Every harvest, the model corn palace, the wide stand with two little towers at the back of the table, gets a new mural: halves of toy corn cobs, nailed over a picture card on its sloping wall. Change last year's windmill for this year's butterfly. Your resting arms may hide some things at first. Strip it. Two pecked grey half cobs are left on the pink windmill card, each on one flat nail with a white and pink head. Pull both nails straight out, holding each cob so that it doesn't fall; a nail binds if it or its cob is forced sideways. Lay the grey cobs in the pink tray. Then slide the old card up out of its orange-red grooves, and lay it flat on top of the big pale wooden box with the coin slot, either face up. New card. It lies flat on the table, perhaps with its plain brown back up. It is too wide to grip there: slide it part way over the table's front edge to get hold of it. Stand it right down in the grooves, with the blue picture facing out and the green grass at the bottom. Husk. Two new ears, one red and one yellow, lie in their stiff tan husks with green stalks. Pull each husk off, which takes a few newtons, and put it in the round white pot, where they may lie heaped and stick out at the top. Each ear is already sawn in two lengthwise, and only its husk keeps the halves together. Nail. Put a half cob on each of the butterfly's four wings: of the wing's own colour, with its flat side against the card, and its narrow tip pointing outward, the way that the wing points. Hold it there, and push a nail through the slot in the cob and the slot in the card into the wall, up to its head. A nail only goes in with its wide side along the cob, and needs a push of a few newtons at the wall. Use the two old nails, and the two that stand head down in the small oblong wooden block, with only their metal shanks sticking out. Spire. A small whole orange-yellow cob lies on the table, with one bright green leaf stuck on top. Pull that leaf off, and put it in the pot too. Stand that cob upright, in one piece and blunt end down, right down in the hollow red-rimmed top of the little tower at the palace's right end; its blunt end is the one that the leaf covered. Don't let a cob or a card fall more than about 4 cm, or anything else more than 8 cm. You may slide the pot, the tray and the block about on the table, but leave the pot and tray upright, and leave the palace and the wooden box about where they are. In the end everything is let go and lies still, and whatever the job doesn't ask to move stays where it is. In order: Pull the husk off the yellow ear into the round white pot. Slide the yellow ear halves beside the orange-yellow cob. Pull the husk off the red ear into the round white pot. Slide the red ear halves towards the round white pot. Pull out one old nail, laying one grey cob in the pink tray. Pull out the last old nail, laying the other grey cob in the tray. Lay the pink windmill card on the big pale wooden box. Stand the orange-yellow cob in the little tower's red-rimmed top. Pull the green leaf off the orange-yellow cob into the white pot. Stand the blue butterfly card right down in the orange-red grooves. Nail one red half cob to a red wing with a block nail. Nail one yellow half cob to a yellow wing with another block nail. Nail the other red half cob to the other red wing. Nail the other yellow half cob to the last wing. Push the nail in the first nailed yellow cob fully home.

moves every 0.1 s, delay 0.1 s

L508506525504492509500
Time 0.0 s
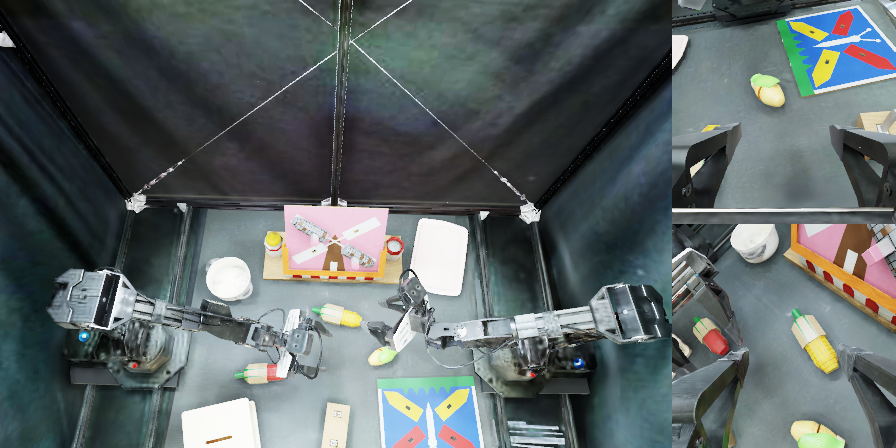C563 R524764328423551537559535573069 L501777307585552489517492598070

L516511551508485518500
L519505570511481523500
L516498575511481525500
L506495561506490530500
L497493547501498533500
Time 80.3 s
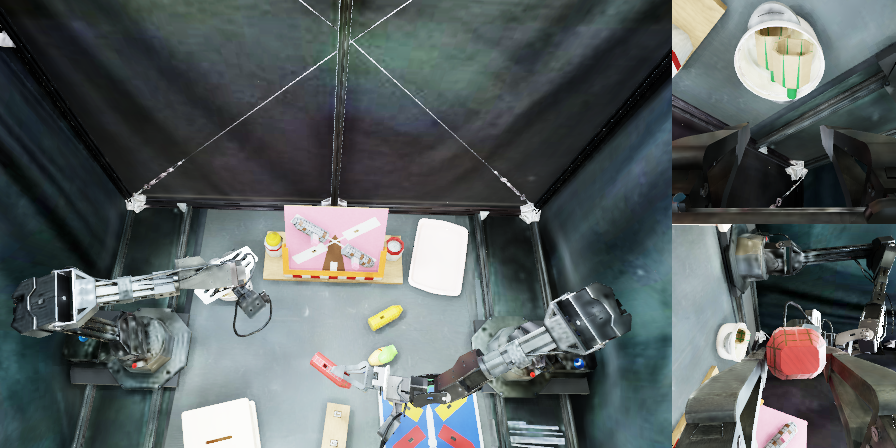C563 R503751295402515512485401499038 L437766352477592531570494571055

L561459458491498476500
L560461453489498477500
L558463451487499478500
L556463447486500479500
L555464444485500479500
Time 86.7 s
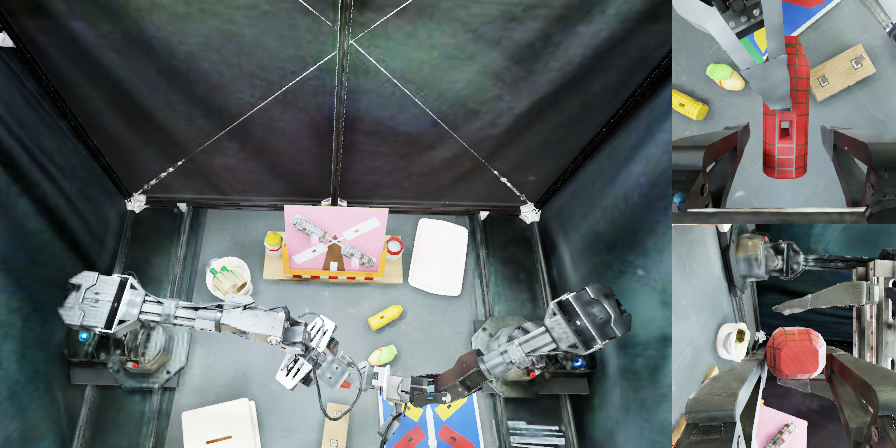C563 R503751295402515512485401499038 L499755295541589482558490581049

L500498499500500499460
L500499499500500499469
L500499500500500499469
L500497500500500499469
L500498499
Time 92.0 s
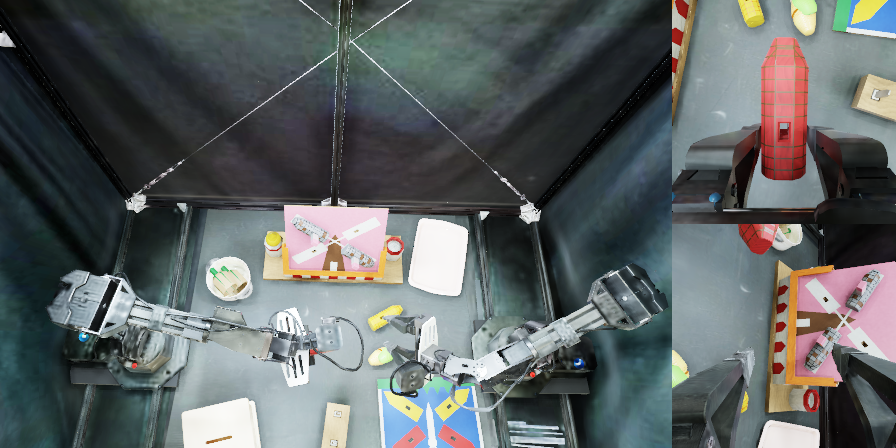C563 R532752317427552545495431572061 L491762308537592517473493596031

R519502489462519494500 L484512527501454501490
R518499482461517495500 L484516527501453502490
R517493472460514495500 L486516528501453501490
R517488464459512496500 L488516528500452501490
R509490474473507498500 L490515528500452500490
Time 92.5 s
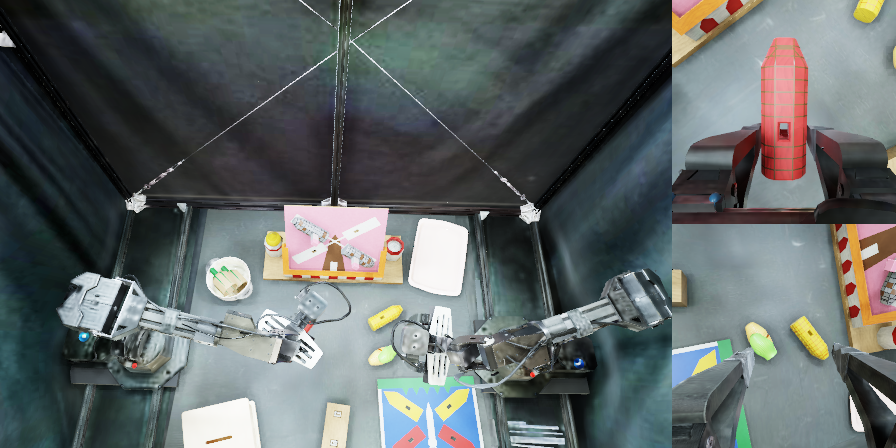C563 R541752311443577527514476596061 L483768316518593534420494559031

R502494487488502499500 L491515527500452499490
R497498495497500500500 L492517525499452498490
R496499499 L493518524499452498490
R496499500 L493521524499452498490
R496499499 L493521523500452498490
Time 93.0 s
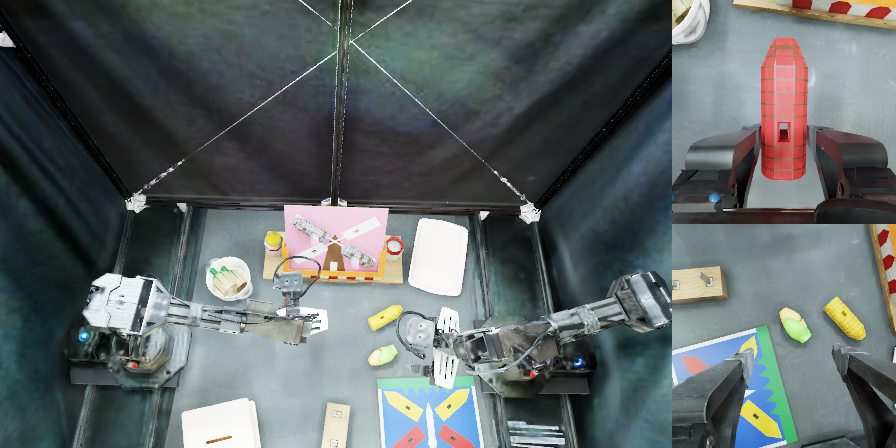C563 R544750305445583512520499598061 L478778328490594534402496480031

R496499499 L494522521500452498490
R496500500 L495524520500452498490
R496500499 L496524518500454498490
R495499500 L497523516500456497490
R496500500 L499524512500465497490
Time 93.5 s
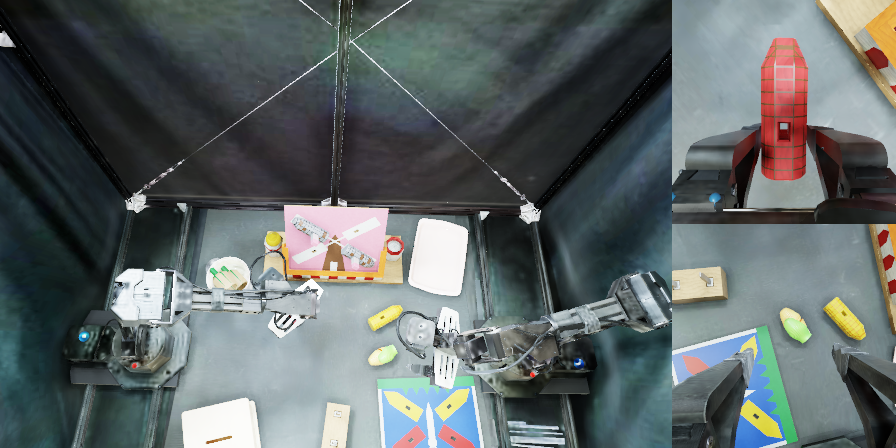C563 R545750305445583512520499598061 L475789334474594520436499423031

R495499500 L499525509500474499490
R496500500 L498531505500486500490
R496500500 L497537503500494501490
R496500499 L497526502
R496500500 L496511502
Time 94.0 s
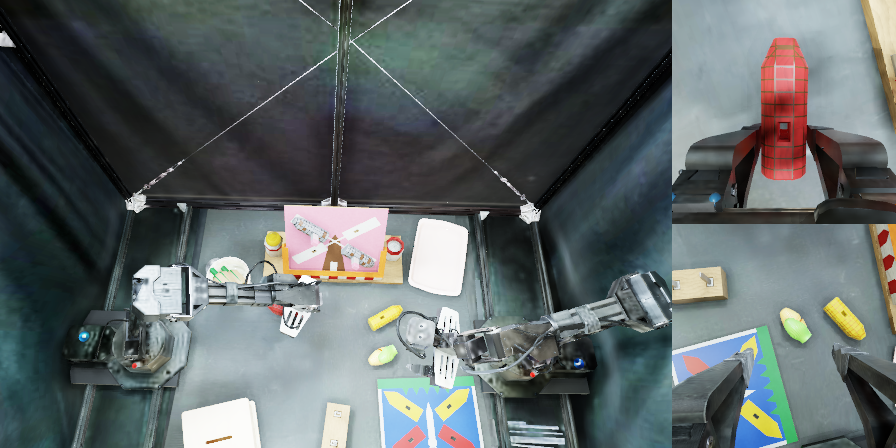C563 R545750305445583512520499598061 L476802337473596510466500406031

R496500499 L496503502
R495499500 L496501503
R496500500 L495501502
R496500499 L495500503
R496500500 L495500503
R496500500 L496499503
R495499500 L496499503
R496500500 L496499503
R496500500 L496500503
R496500499 L495499503
R496500500 L496499503
R495499500 L496500503
R496500500 L496499503
R496500500 L495500502
R496500500 L496500503
R496500500 L496499503
R496500500 L496502503
R496500499 L495506503
R497500500 L494508503
R498500500 L494508503
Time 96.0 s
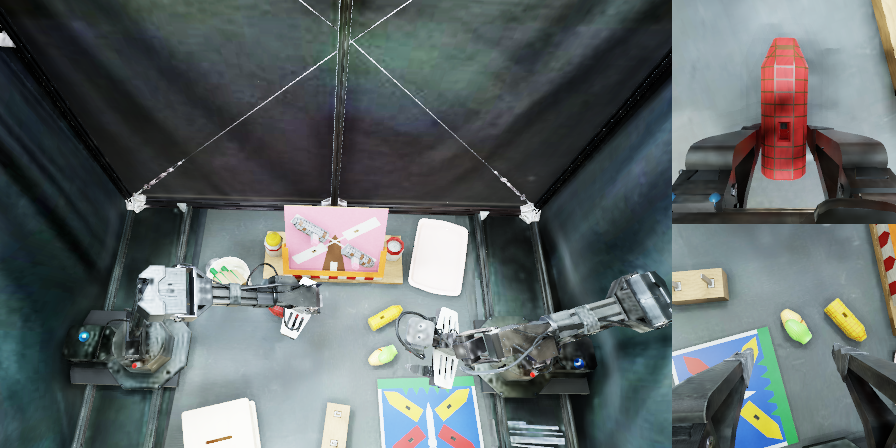C563 R544750305445583512519499598061 L476806337473596510466500406031

L494507504
L493507504500498502490
L494504505
L495502504
L495501503
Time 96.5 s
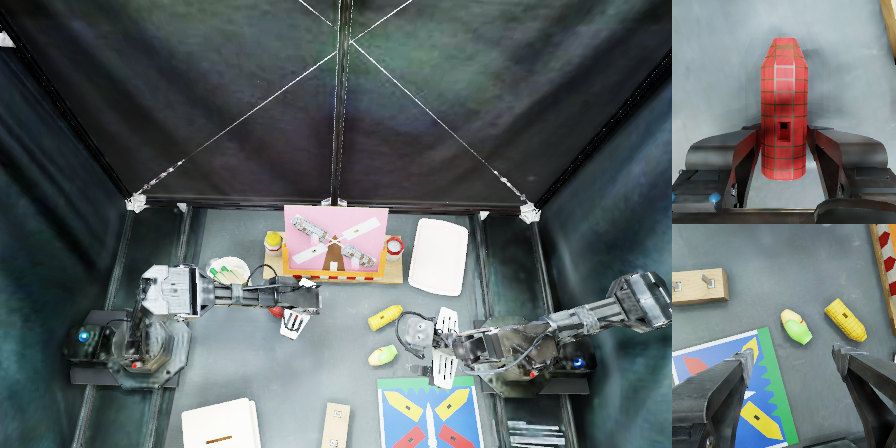C563 R544750304445583512519499598061 L475808337472596510467500406031

L495500504
L495501504
L495501504
L495501503
L496501504
L495501503
L496501504
L495501504
L496501503
L495501504
L496501503501498501523
L495501503501498501523
L495501503500499501519
L497500503
L497499503
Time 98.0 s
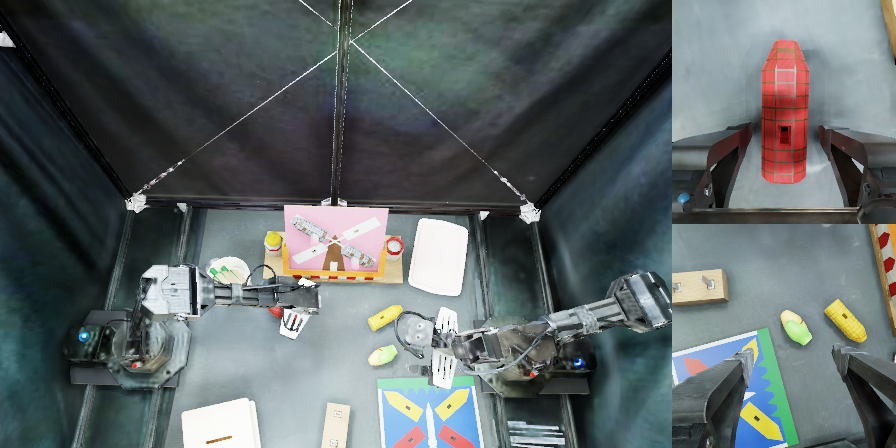C563 R544750305445583512520499598061 L475809337472595510468500405052

L497499502
L497500502
L498499502
L497499502
L498499502
L498499501
L498499502
L497500502
L498499501
L497499501
L498499501
L498499501
L498499501
L498499501
L497499501
R492508525510508498491 L502486500500500501485
R485516550520516496491 L505473499500500501485
R481516567529521496494 L510460498501501500491
R481513572533521497500 L515451497502502497500
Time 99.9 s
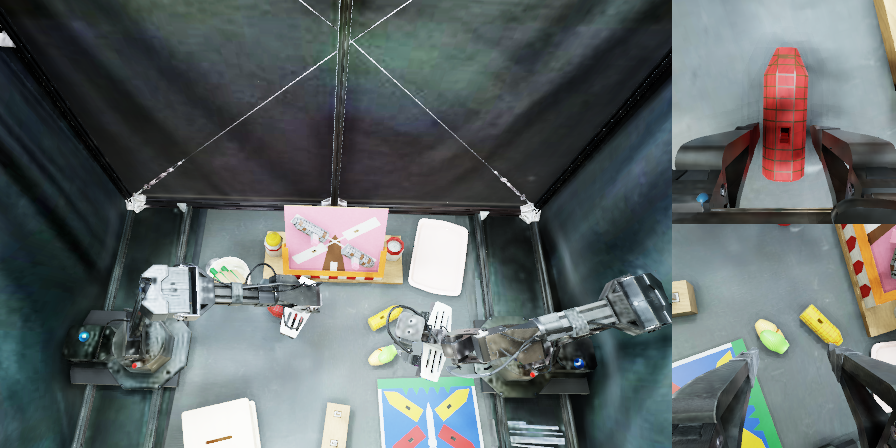C563 R540753315450581530531484594053 L474805338469595509469499405039

R480504570536518500500 L514439502507507492500
R480499567537516502500 L512430507512513488500
R476492559539512504500 L509424515517518484500
R472489553540508506500 L506423519521520483500
R465487542540501508500 L502425523524522482500
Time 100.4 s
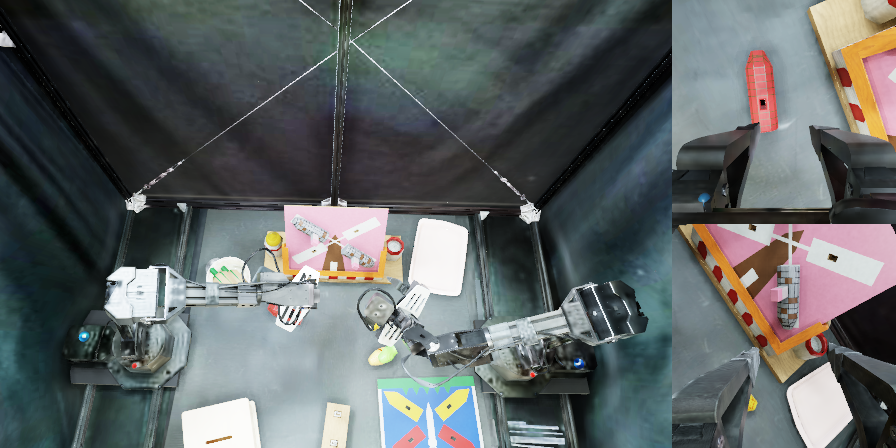C563 R530754344462550578554443562052 L479779341485595527456518412038

R459486532540496510500 L498428525525523482500
R452491521537489511500 L497431526527523482500
R445496512535483511500 L498434526528523482500
R450504514526483508500 L503447527526522484500
R457509518518484506500 L507458530524521486500
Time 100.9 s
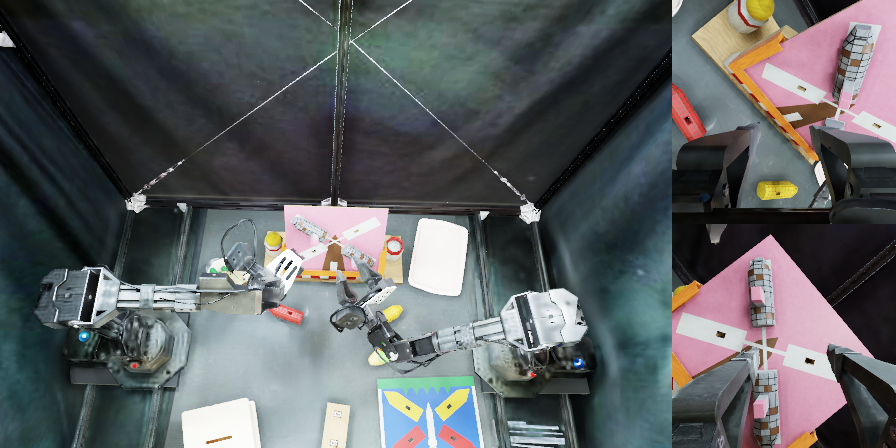C563 R508752356448497585560428534052 L479750351523577559442560444038

R471507525510490504500 L510483529516513492500
R483503530505496503500 L511502529509506496500
R489501531502499502500 L512515527504502499500
R491501530 L514520525
R495498519 L509514517
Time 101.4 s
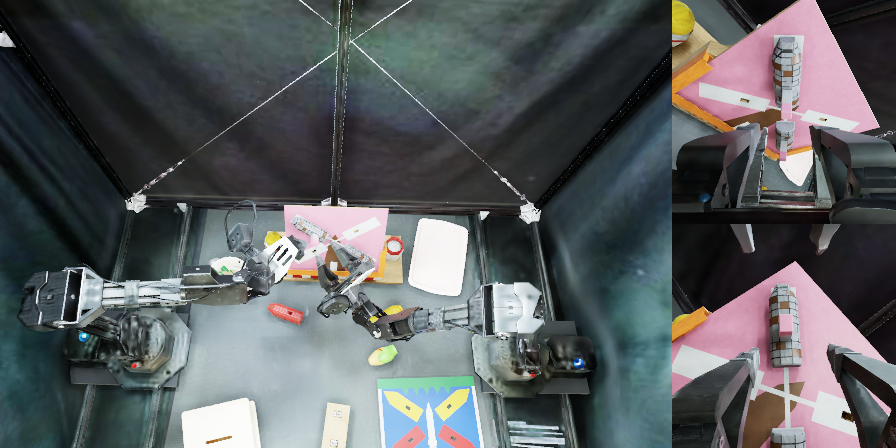C563 R496757368439486578558425532052 L483746362541563566443574464038

R499495509 L504507509
R500494500 L501502503
R501494498 L500502502
R502493499 L501502502
R502493499501500503500 L501501503
R502493499 L501501502
R502493499 L500500503
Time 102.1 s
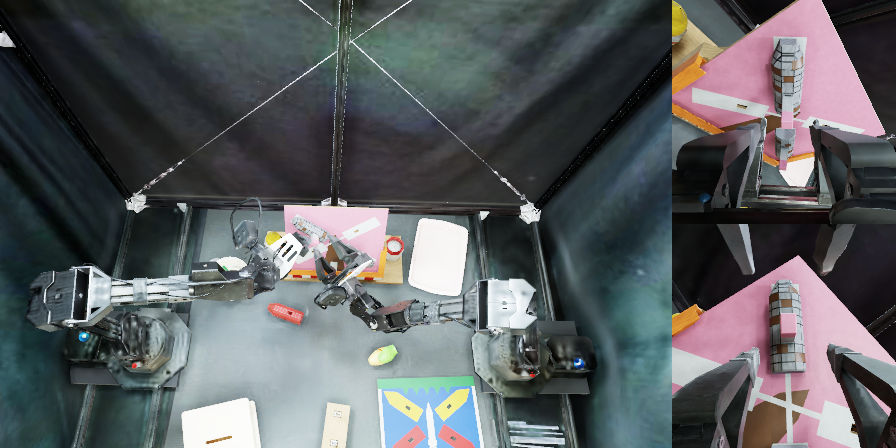C563 R495758372439486578558425532052 L485749365541563566443574464038

R502493499 L501500502
R502493499 L501500503
R502493499 L501500502
R501493499 L500499503
R501495499 L501500503
R501495499 L500501502
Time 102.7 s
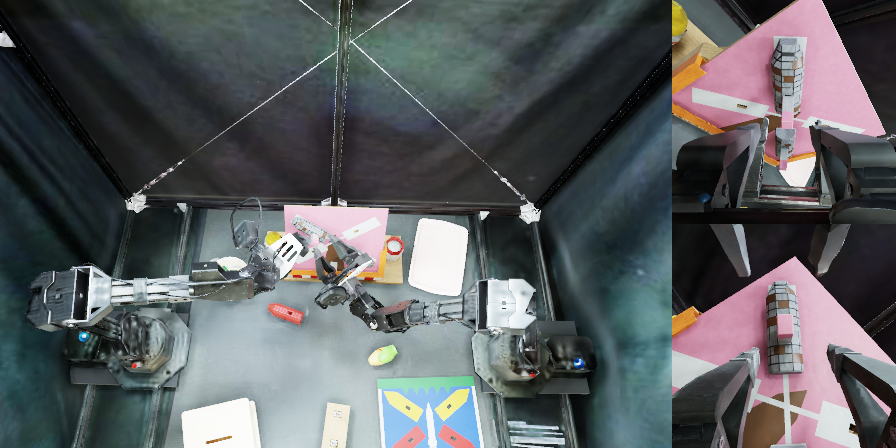C563 R495757372439484578559426531052 L485749365541563566443574464038

R501495499 L501500503
R501495499 L501500503
R501496499 L500499503
R501497499 L501500502
R501497499 L501500503
R501498499 L501499502
L500499502
L501500502
L500500503
L500499503
L500501502
L501500503
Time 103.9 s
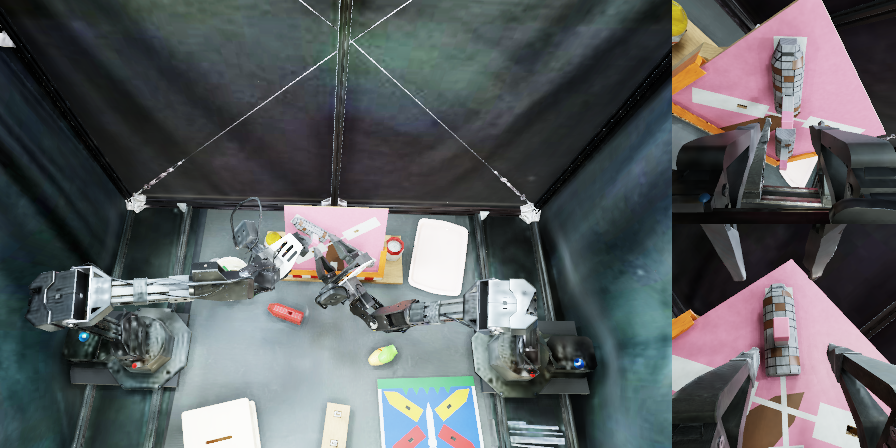C563 R496756372440484578560426531052 L485749365541563566443574464038

L501499502
L501500503
L500499503
L500499503
L501500502
L501500502
L501500503
R498504504 L504505508
R495508508499500499500 L508509511500499501500
R495511511 L509511514
R495512513499500498500 L509508515
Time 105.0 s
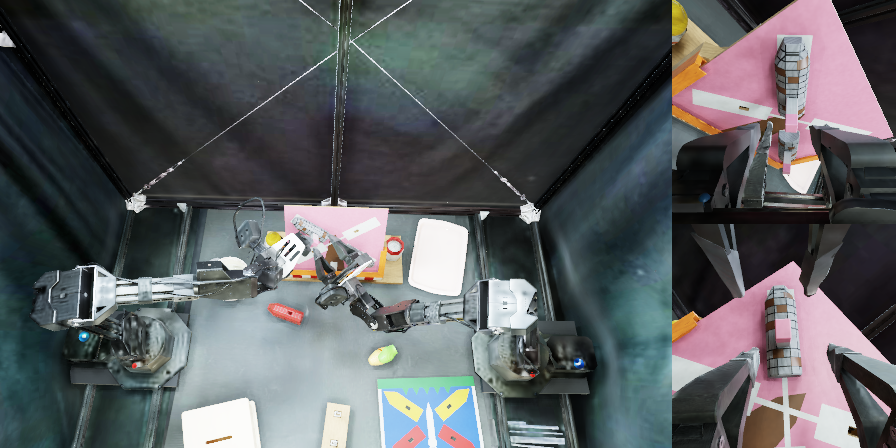C563 R495756372439484577560426532052 L486752366540564566442573464038

R496509513 L509504512501499499500
R496506510 L507499509
R496507509 L507498508501499500500
R496506508 L507498509
R496506509 L506499510
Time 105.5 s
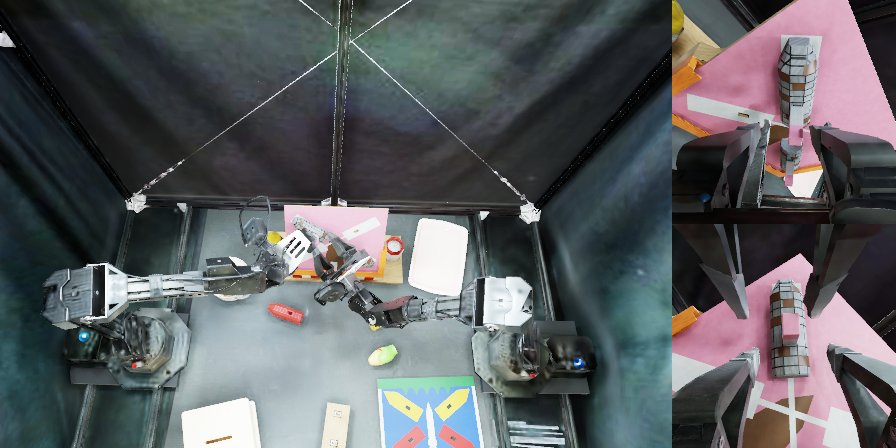C563 R494758374438485577559426533052 L488755369538565566442572462038

R496506510499501499500 L506499510
R497507510 L507500509501499500500
R497506509 L506498507
R498505507 L505495506
R499505506 L504495505
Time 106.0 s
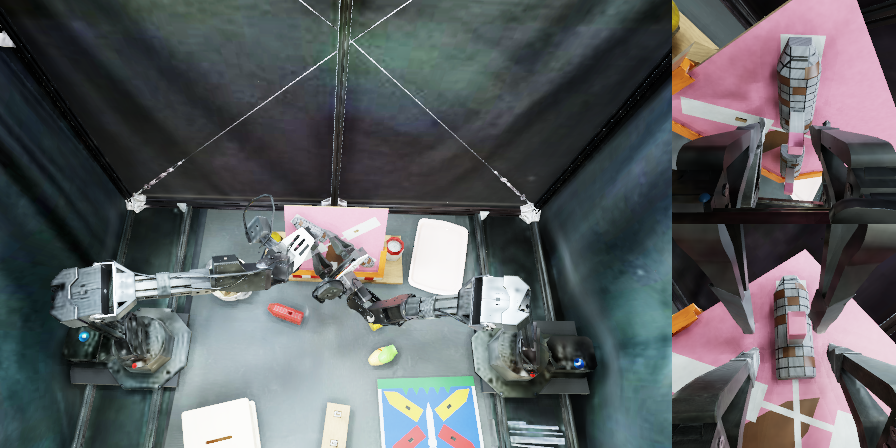C563 R493759376438486577558426533052 L489757371537566566442572461038

R498503505 L503494505
R498504505 L503494505
R499504505 L502495504
R499505505 L502494504
R498504505 L502494504
R499505505 L502493504
R499505505 L503495504
R499505505 L503493504
R499505505 L503493504
R499505505 L503494504
R499505505 L503494504
R498504505 L503494504
R499503504 L502494504
R500502503 L503494504
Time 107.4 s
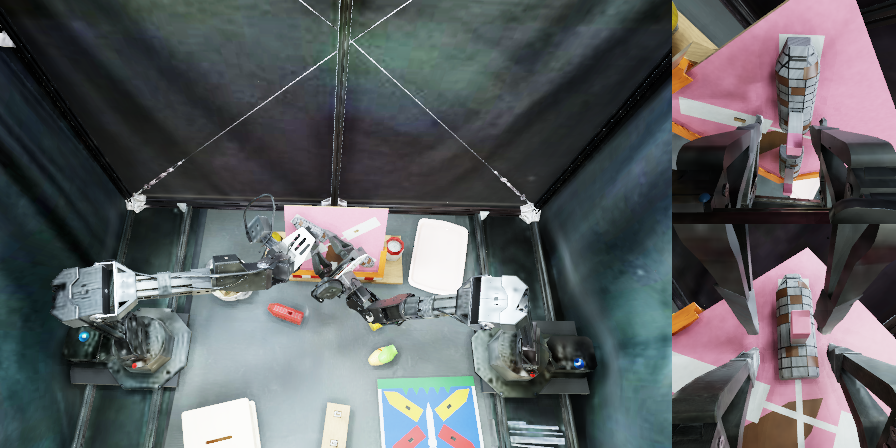C563 R493760376438486577558426533052 L489757372537566566442572461038

R500501503 L502494504
R499501503 L503494504
R500501503 L503494504
R499501502 L502494504
R500502502 L502494504
R500501502 L503495504
R500501502 L502494504
L502494504
R500500502 L502495504
L502494504
R500500502 L502495504
L502495504
R500501502 L502495504
L502494504
L502494504
L502492504
L502490504502500498500
L502490504
L502490505
L502491504
L502491504
L502491504
L501491504
L502491504
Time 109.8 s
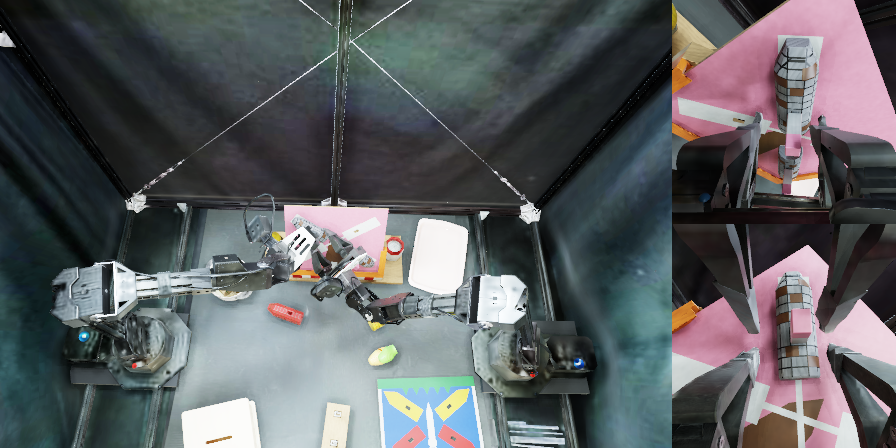C563 R493760377438486578558426533052 L490757372537565566443572461038

L502492503
L502492503
L501493503
L501493503
L502493502
L501493502
L501493502
L501493503
L501493502
L502492502
L501493503
R500500500500500500460 L501493503501499499461
R500500500500500500460 L502493502501500499461
R500500500500500500461 L502493502501500498476
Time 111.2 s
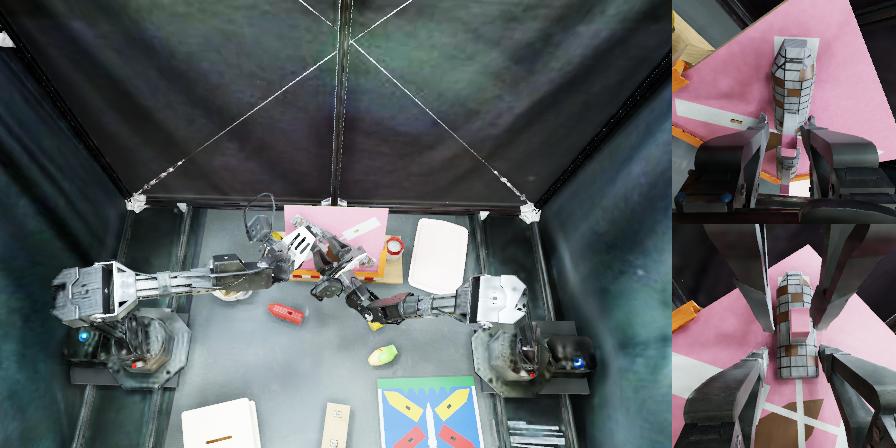C563 R493760377439486578558426533035 L490756372537565566443572461018

R500501500500500499469 L500495501501500499488
R500501500500500499469 L500496502501500499488
R500501500500500499469 L500495502501500499488
L500496501
L500496501
L500496501
L500496501
L500496501
L499496501
R500502500 L499496501
L500497501
